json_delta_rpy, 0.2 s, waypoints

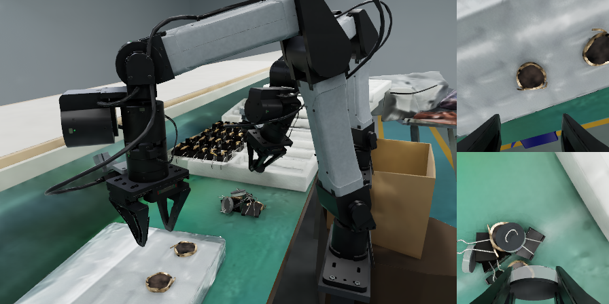R 234 40 99, 41 -13 -90, -50 -86 -10, 33. L 276 441 131, -1 0 -100, -34 -94 0, 50. Camera 1 836 411, 34 -88 -32, -93 -36 -1

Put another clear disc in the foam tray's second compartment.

{"right": {"position": {"x": -14.3, "y": -36.5, "z": -10.6}, "rotation": {"roll": -5.0, "pitch": 8.9, "yaw": 11.7}, "grip": 0.29}, "left": {"position": {"x": 0.1, "y": -0.1, "z": -0.1}, "grip": 0.50}}
